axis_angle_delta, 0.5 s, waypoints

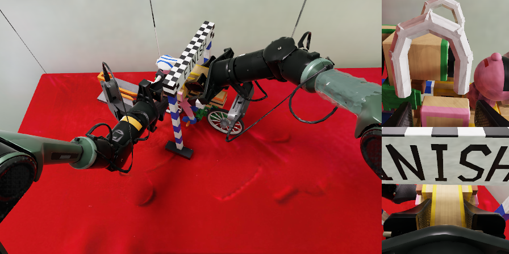R 455 2 195, 34 74 -57, 91 -42 0, 37. L 446 76 168, 83 -54 -12, 11 -6 99, 48. Camera 13 -3 693, 52 3 -85, -1 -100 -4

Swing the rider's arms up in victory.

right position: 0.0 0.0 0.0; rotation: 0.02 -0.55 -0.83 0.4; gripper: 3.6
left position: 0.0 -0.1 -0.1; rotation: -0.14 -0.98 0.11 0.4; gripper: 3.7
